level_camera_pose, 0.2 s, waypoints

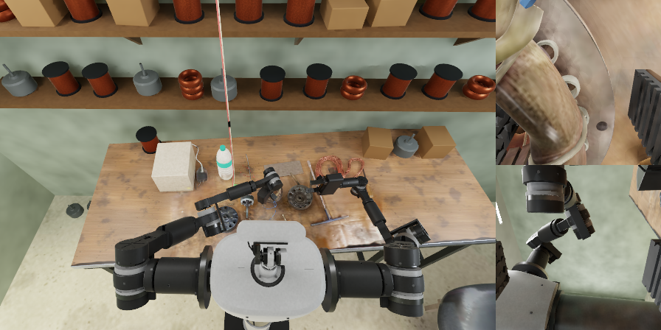R 295 1124 653, -97 -12 -19, -12 99 -2, 68. L 96 1335 700, 2 100 3, -61 3 -79, 50. Camera 1380, -1 82 57, 100 1 0
R574781413403488481488599498068 L524834425502600503439503421050

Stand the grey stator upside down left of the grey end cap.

L523825426502600503440504420050
